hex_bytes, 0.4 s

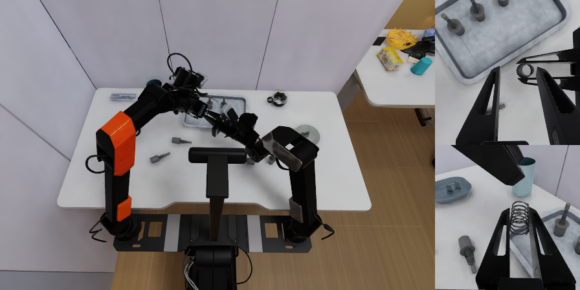R -32 707 538, -82 0 58, 58 0 82, 17. L -47 660 538, 39 76 52, 81 0 -59, 32. Camera 873, 2 87 49, 100 -2 0

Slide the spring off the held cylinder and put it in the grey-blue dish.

7FB7FE817800800800FE87F88487F6800800800A7E
